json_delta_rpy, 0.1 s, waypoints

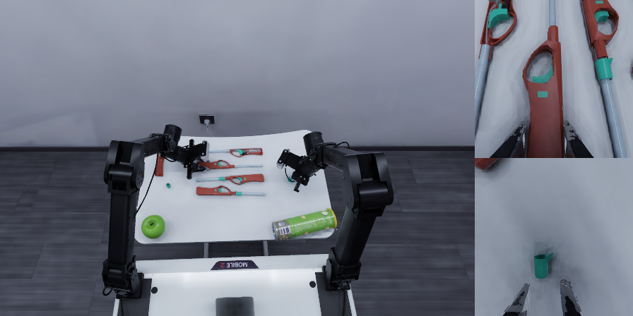R 359 -245 44, 14 22 -96, 87 -49 2, 26. L 440 98 14, -1 -73 -69, -100 2 0, 30. Camera -96 -13 996, 50 -1 -87, -4 -100 -1

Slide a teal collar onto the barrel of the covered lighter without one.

{"right": {"position": {"x": 0.2, "y": 6.0, "z": -18.0}, "rotation": {"roll": 0.5, "pitch": 0.7, "yaw": 0.7}}, "left": {"position": {"x": -0.1, "y": 0.7, "z": -1.3}, "rotation": {"roll": 0.6, "pitch": 0.0, "yaw": -0.1}, "grip": 0.19}}
